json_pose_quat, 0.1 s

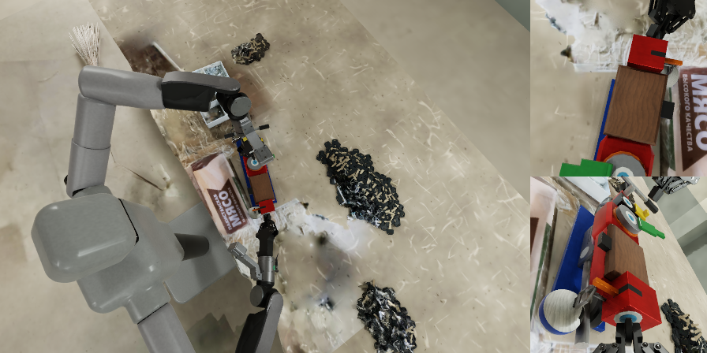R 397 -145 113, 58 76 -29, 67 -25 70, 7. L 475 55 180, -1 -33 -94, -100 7 -1, 0. Camera 336 -203 1046, 15 20 -97, 83 -56 1
{"right": {"position": [0.397, -0.145, 0.113], "rotation": [0.030, -0.521, -0.611, -0.596], "gripper": 0.007}, "left": {"position": [0.475, 0.055, 0.180], "rotation": [0.119, 0.670, -0.723, 0.118], "gripper": 0.000}}

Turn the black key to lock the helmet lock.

{"right": {"position": [0.394, -0.143, 0.113], "rotation": [0.046, -0.527, -0.606, -0.594], "gripper": 0.000}, "left": {"position": [0.474, 0.055, 0.180]}}
